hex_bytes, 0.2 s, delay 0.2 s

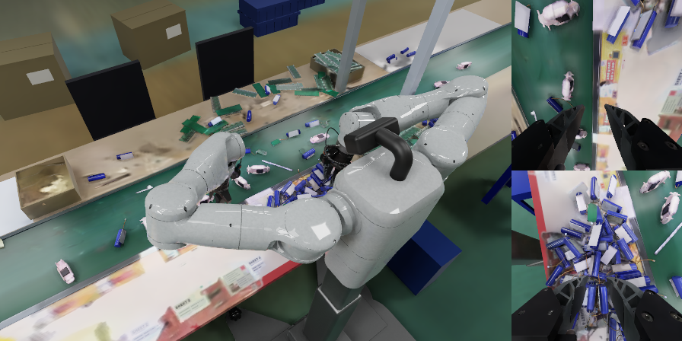R 263 934 782, -24 97 -9, -30 1 95, 32. L -146 928 689, -21 98 2, 56 13 -82, 33. Camera 1050, 0 75 66, 100 0 0

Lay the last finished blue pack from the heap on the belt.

9247AE8247F07578DF96356F6BC89D8118105C5910
